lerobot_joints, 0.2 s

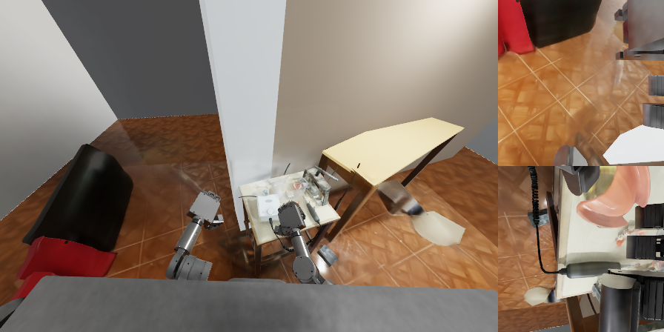R joints -107 118 -123 71 39 33 73, 457 -184 54, 19 -43 -88, -92 23 -31, 45, tips -59 -64 138, -73 -122 140, -44 -130 132, -5 -90 64. L joints -61 -115 -77 102 -135 -1 18, 430 229 154, -3 34 -94, 97 24 6, 75, tips -58 70 137, -72 151 129, -53 183 130, -11 105 32. Torso joints 32. Base. Camera 58 -1 807, 73 5 -68, 3 -100 -3
{"right_j1.pos": -107.4, "right_j2.pos": 117.5, "right_j3.pos": -122.5, "right_j4.pos": 70.5, "right_j5.pos": 38.5, "right_j6.pos": 33.5, "right_j7.pos": 72.7, "right_grip.pos": 37, "right_thumb_x.pos": -58.5, "right_thumb_y.pos": -63.6, "right_thumb_z.pos": 138.4, "right_index_x.pos": -72.7, "right_index_y.pos": -122.1, "right_index_z.pos": 139.5, "right_middle_x.pos": -43.5, "right_middle_y.pos": -129.5, "right_middle_z.pos": 132.5, "right_ring_x.pos": -5.5, "right_ring_y.pos": -89.9, "right_ring_z.pos": 64.0, "left_j1.pos": -61.5, "left_j2.pos": -115.0, "left_j3.pos": -77.1, "left_j4.pos": 101.8, "left_j5.pos": -135.1, "left_j6.pos": -1.2, "left_j7.pos": 18.4, "left_grip.pos": 58, "left_thumb_x.pos": -58.0, "left_thumb_y.pos": 70.3, "left_thumb_z.pos": 137.2, "left_index_x.pos": -71.9, "left_index_y.pos": 151.4, "left_index_z.pos": 129.0, "left_middle_x.pos": -52.7, "left_middle_y.pos": 183.0, "left_middle_z.pos": 129.8, "left_ring_x.pos": -11.1, "left_ring_y.pos": 104.7, "left_ring_z.pos": 32.1, "t1.pos": 32.0, "forward.pos": 0.0, "left.pos": 0.0, "turn_left.pos": 0.0}

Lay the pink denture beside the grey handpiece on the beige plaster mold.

{"right_j1.pos": -107.0, "right_j2.pos": 117.3, "right_j3.pos": -122.7, "right_j4.pos": 69.5, "right_j5.pos": 38.5, "right_j6.pos": 34.3, "right_j7.pos": 73.3, "right_grip.pos": 36, "right_thumb_x.pos": -58.1, "right_thumb_y.pos": -63.5, "right_thumb_z.pos": 138.3, "right_index_x.pos": -72.6, "right_index_y.pos": -121.9, "right_index_z.pos": 139.4, "right_middle_x.pos": -43.5, "right_middle_y.pos": -129.5, "right_middle_z.pos": 132.5, "right_ring_x.pos": -5.5, "right_ring_y.pos": -89.9, "right_ring_z.pos": 63.7, "left_j1.pos": -61.5, "left_j2.pos": -115.0, "left_j3.pos": -77.1, "left_j4.pos": 101.8, "left_j5.pos": -135.1, "left_j6.pos": -1.2, "left_j7.pos": 18.4, "left_grip.pos": 59, "left_thumb_x.pos": -57.8, "left_thumb_y.pos": 70.9, "left_thumb_z.pos": 136.8, "left_index_x.pos": -71.7, "left_index_y.pos": 151.1, "left_index_z.pos": 129.0, "left_middle_x.pos": -52.4, "left_middle_y.pos": 182.4, "left_middle_z.pos": 129.9, "left_ring_x.pos": -11.0, "left_ring_y.pos": 104.7, "left_ring_z.pos": 32.3, "t1.pos": 32.0, "forward.pos": 0.0, "left.pos": -0.3, "turn_left.pos": 0.0}
